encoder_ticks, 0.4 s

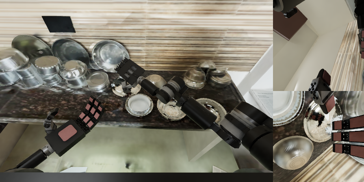R joints 158 -100 -145 -43 31 7 -12, 709 65 98, 9 76 -64, 100 -9 4, 46, tips -24 92 161, -31 137 165, -36 159 142, -33 178 115. L joints 105 84 78 98 -95 -51 98, 425 315 204, 90 22 39, -16 97 -18, 118, tips -32 -93 163, 55 -218 212, 50 -244 186, 47 -261 153. Torso joints 76. Base. Camera 110 1 685, 66 1 -75, 0 -100 -1
3850,907,399,1553,2403,2122,1911,46,-24,92,161,-31,137,165,-36,159,142,-33,178,115,3240,3007,2936,3161,964,1471,3158,118,-32,-93,163,55,-218,212,50,-244,186,47,-261,153,76,0,0,2048

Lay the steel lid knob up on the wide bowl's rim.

3850,907,399,1553,2403,2122,1911,44,-24,92,161,-31,137,164,-36,159,141,-33,178,114,3240,3007,2936,3161,964,1471,3158,117,-32,-93,162,56,-218,212,51,-244,186,47,-261,153,76,19,4,2048
